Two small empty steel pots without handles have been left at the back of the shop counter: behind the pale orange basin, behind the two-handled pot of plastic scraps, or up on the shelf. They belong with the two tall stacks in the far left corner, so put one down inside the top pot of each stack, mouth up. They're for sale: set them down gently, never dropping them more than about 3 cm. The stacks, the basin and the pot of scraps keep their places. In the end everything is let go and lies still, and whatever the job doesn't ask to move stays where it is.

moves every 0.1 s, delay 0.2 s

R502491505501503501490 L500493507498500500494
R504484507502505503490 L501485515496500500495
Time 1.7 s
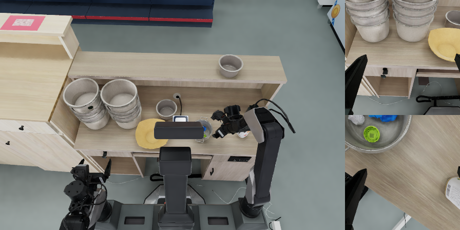C558 R565756386481589541575487564106 L419714328502527596600497499106

R507473514504508504484 L501483521494500500491
R508467518505510505489 L500484522493499500494
R507466518505509505494 L500486520494500500500
R508467518505509505489 L499488521495499501494
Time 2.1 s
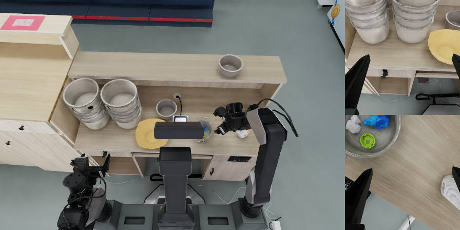C558 R567750390482588545581488557090 L419709333503532595600496498097

R508467518505509506489 L501490522495501500494
R509466519505510506493 L498491523495498501500
R506477513503507503500 L499494515497499500500
R506478513503506503489 L505496516497501500494
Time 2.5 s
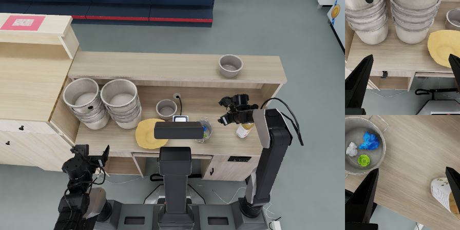C558 R570737397482583553589491545077 L419704341502539592600497499090

R507475516503508505489 L506496520497501500494
R510470521505511506494 L514496525496505498500
R506479514504507504500 L505499516497501499500
R507480513503507503489 L506502515497500500494
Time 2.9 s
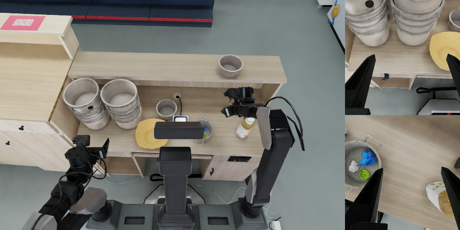C558 R572727404483579559594494535066 L419703348501543590600498500085

R509478517503509504489 L508504518497499500494
R511471523505511505494 L514507522496501499500
R507483514503507503500 L510505514
R507486515502507503489 L511507513498500500494
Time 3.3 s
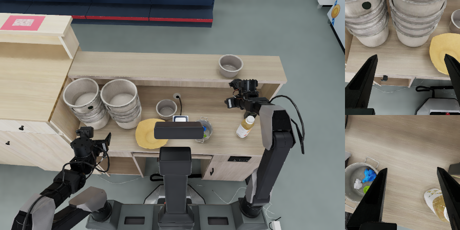C558 R575717410486574566597498523056 L421703355500547588600498501079

R510484520503510505489 L514509517498499500494
R511481522504510504494 L518513517496501499500
R511482522504510504493 L519516518496500499493
R511483524504511505494 L521516521497498499494
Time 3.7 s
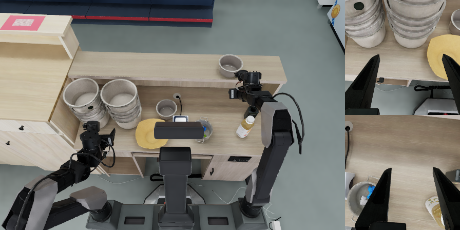C558 R578709418490569571599503512046 L425706360499550586600498503074

R513484529505512505500 L526520523495499500491
R514486530504512505500 L527522523495499500494
R514490531504512505500 L526521523496498500491
R514492532504513505500 L526521521496498500493
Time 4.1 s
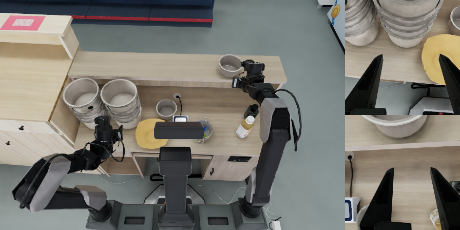C558 R582700428497563578599510496040 L432713368496554584600497506064

R514497533504513505500 L526521521496499500490
R515500535504512505500 L526521522496499499494
R513505529502510504500 L525521522496498499491
R511508523501508503500 L525520522496498500494
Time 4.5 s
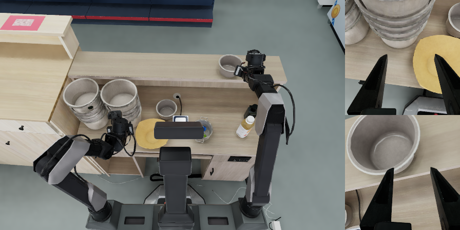C558 R588694440506556582596519480040 L441720377494559581599497510053

R505509512500504502500 L525520522496498500491
R502507505 L525521522496498499494
R501505500 L525522522496498499500
R501503500 L524522522496498499500
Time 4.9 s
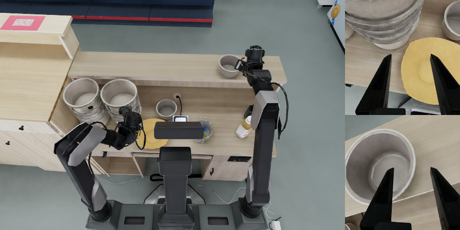C558 R591695447511554583593523472040 L450728386491563577599497514042

R501503500 L523522523496498499500
R501503499 L522522523496498499500
L521522524496497499500
L520522525495497498500
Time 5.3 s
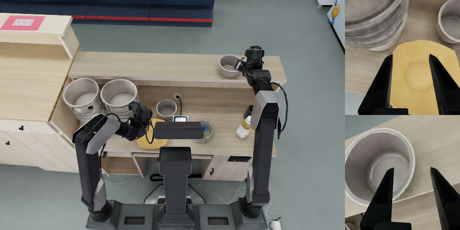C558 R591695447511555583593523472040 L458736394490567573598496517041

L519523526495497498500
L518523526496498498500
L516523526496497497500
L515524526495497497500
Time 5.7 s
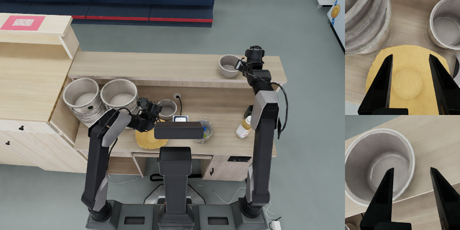C558 R591695447511555583593523472040 L465743402489572569598496521041

L514523528495497497500
L512522526496497497500
L507515518498498498500
L506513515498498498500
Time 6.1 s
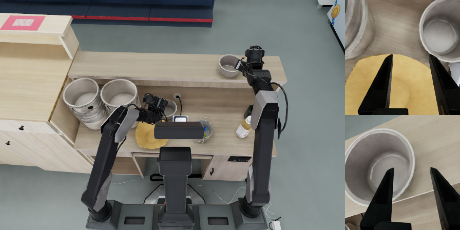C558 R591695447511555583593523472040 L472752413489577563597493525041

L506512514498498498500
L506510515499498498500
L505511511498498499500
L503508508
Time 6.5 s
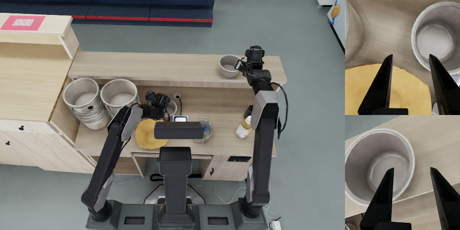C558 R591695447511555583593523472040 L475757419490579560596492527041

L503506507499499499500
L502506507
L502506507499499498500
L502507506
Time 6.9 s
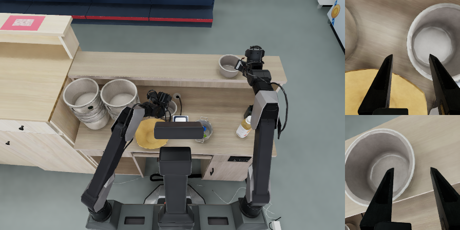C558 R591695447511555583593523472040 L476759422489580559595492529041

L501506506
L501505506499499499500
L501504503
L500502502
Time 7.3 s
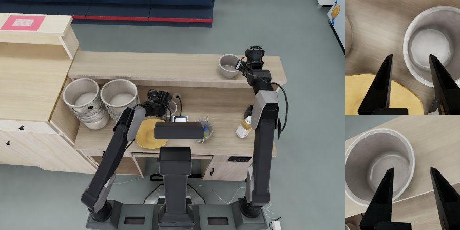C558 R591695447511555583593523472040 L477761424490581558595491529041

hold
hold
R499507507 L498509505
R498514513 L497517509
R498522517 L496524510
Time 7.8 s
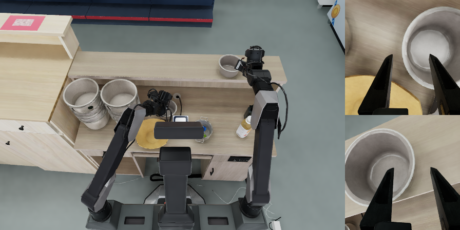C558 R591695448511554583593523472040 L477762425490581557595491530041

R498527516 L497526509
R498524513 L499522508
R497520511 L500518507
R497513509 L500513506
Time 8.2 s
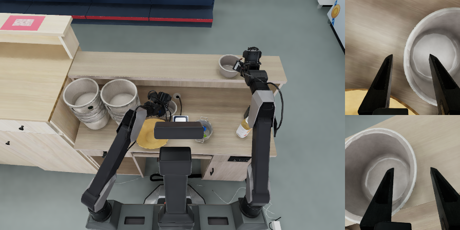C558 R591702453512555583593523472040 L476770428490582556595491530041

R497510507 L499510505
R498506504500499499460 L499506503500500500460
R498504502499499499460 L500503501500500500460
R498504500499500500473 L500500501501500500473
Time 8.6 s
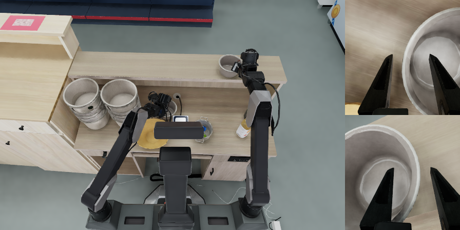C558 R591706456512554583593523472033 L476775429490582557595491530034

R499507500498500500492 L500500501501500500493
R499504500499500500492 L500501500500500500495
R499506500499500500492 L500501500500500500495
R499504500 L500500500500500500495
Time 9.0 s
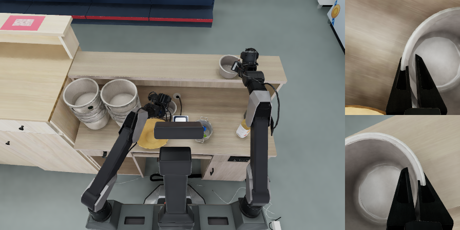C558 R591705456512554583593523472008 L476775430490582557595490530005

R500494494 L500490500
R500485489 L500479500
R496481485499499500492 L500467499
R492479485501498499492 L501456500503499498495
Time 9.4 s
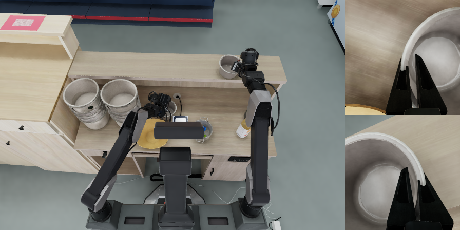C558 R591705455512555583593523472008 L476775429489582556595492530005

R490475486503498500492 L501454501504499498495
R486477486504497500492 L502455497503499498495
R483481486504496499492 L503458494503500498495
R479486485503496499492 L502457493503500499495
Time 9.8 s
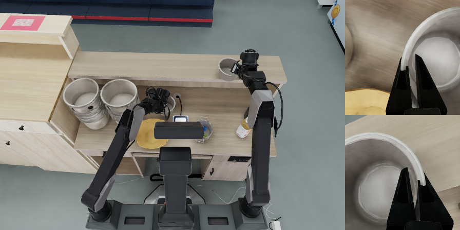C558 R588703449510558581594521473008 L474761429489582557594490531005

R485487490503497500492 L502468496
R485488491504497500492 L502468496503499498495
R483490490504497500492 L500465495503498498495
R479492487503496500492 L499458493503499499495
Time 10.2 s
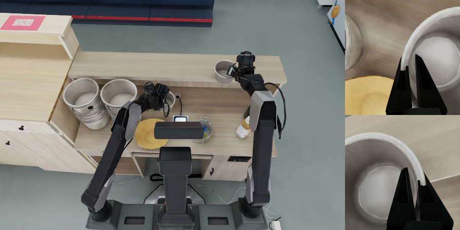C558 R582702445507557582595520477008 L474749427490580559594489532005

R484490491503497500492 L501466497503499498495
R486490491503497500492 L499467497503499498495
R484492490503497500492 L496465495503499498495
R479493488503496500492 L494459493503499498495
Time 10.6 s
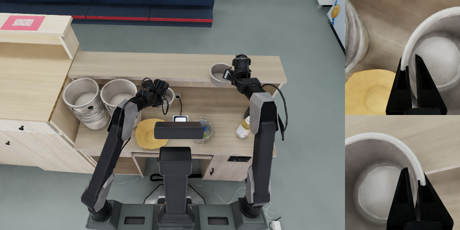C558 R576703441505557582596520481008 L473737425489579560593487533005

R484492492503497500492 L497466496504499498495
R485492492503497500492 L494468497503499499495
R483493491503497500492 L491467495502499499495
R479494489503495500492 L487462494503498498495
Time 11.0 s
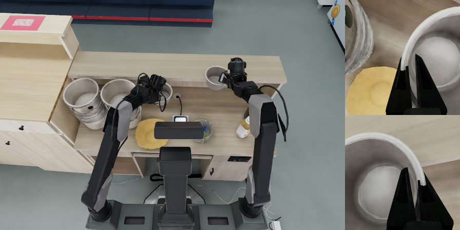C558 R570704437502557582597519485008 L470726423489578562593486534005

R485492493503496500492 L491467498504498498495
R486493492503497500492 L487469498504498498495
R483494491503497500492 L482470497503498499495
R478495488503496500492 L477467495502498499495
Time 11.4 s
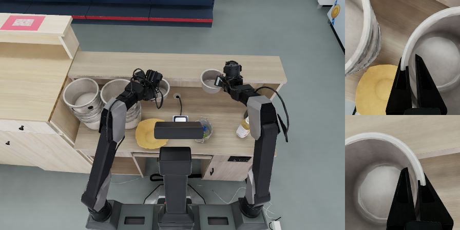C558 R564706433499557582598518489008 L466715421489577563592484535005

R485493493503497501492 L483473498503498498495
R482494491503497501492 L481475499503498498495
R476496487503496500492 L476476498
R478496488503495500492 L479481499
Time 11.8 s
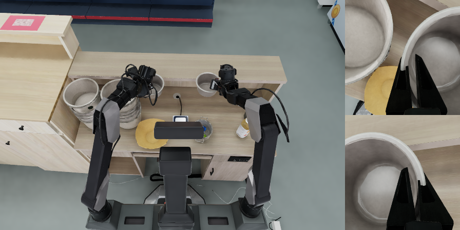C558 R558707430496557582598517493008 L459706419488576564591483537005

R476497488502495500492 L477479500503498499495
R474497486503495500492 L473480499502498500495
R467499482503493500492 L464480498502497500495
R466500481502493500492 L462481499502497500495
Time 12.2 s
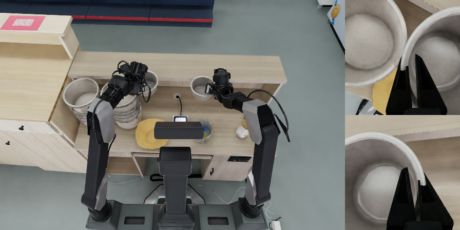C558 R549709425492557582599515499008 L451701418487576564591483538005

R467500482502494500492 L461484499502497500495
R467499483503494501492 L462488499501497500495
R467501483502493501492 L461491499
R467502482502493500492 L461492499501497500495
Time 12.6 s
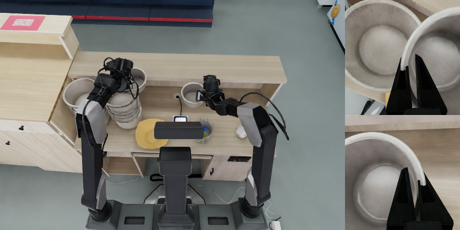C558 R537712418486557581599513507008 L438695418485575564590483540005

R467503482502494500492 L459492499501497501495
R466504482501494500492 L460494500501497501495
R466504482501494500492 L460495500501497501495
R466504483502493500492 L460497500501497501495
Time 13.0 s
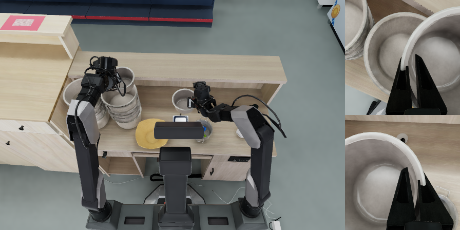C558 R525715411481557580598512515008 L423694418483575564589484542005

R466504482502493500492 L460498500501497501495
R467504482501494500492 L460498500501497501495
R466504482501494500492 L460499500500497501495
R466504483501494501492 L460500500500497502495
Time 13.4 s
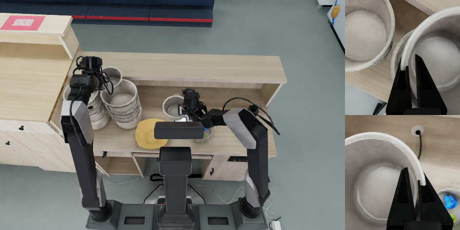C558 R513719403475557578597509524008 L409694418481575563588485544005

R471503486501494501492 L460502500500497502495
R476501489502495501492 L461502501501497501495
R486496496502498502492 L460503501501497501495
R493493500 L463502501500498502495
